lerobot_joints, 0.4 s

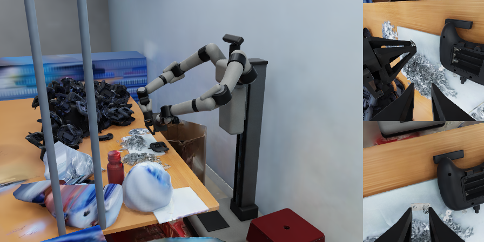R joints -49 38 -55 -72 -35 -59 -61, 423 -144 65, -17 22 -96, 22 96 18, 19. L joints -53 33 -66 -84 -49 -43 -18, 431 -43 127, 1 -70 -71, 0 71 -70, 19. Camera 933 1689 832, -33 -88 -34, -94 35 0
{"right_j1.pos": -48.6, "right_j2.pos": 37.6, "right_j3.pos": -55.3, "right_j4.pos": -72.1, "right_j5.pos": -35.3, "right_j6.pos": -58.5, "right_j7.pos": -61.0, "right_grip.pos": 21, "left_j1.pos": -52.6, "left_j2.pos": 32.9, "left_j3.pos": -65.7, "left_j4.pos": -83.7, "left_j5.pos": -48.8, "left_j6.pos": -43.3, "left_j7.pos": -17.9, "left_grip.pos": 21}

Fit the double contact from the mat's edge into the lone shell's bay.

{"right_j1.pos": -49.6, "right_j2.pos": 42.0, "right_j3.pos": -57.3, "right_j4.pos": -70.9, "right_j5.pos": -18.6, "right_j6.pos": -49.6, "right_j7.pos": -64.4, "right_grip.pos": 14, "left_j1.pos": -53.3, "left_j2.pos": 30.0, "left_j3.pos": -65.9, "left_j4.pos": -83.9, "left_j5.pos": -46.6, "left_j6.pos": -41.6, "left_j7.pos": -21.0, "left_grip.pos": 22}
